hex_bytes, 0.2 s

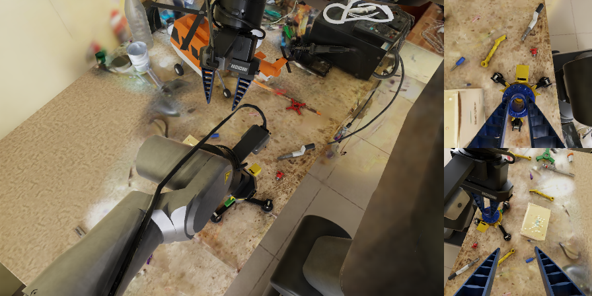R 0 467 372, -17 86 -47, -94 -1 33, 52. L 43 585 245, 34 87 36, 74 -1 -67, 24. Camera 733, 0 88 48, 100 0 0

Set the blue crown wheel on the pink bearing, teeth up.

8008008008008008007EC7F37FE81B8268147C7FFF
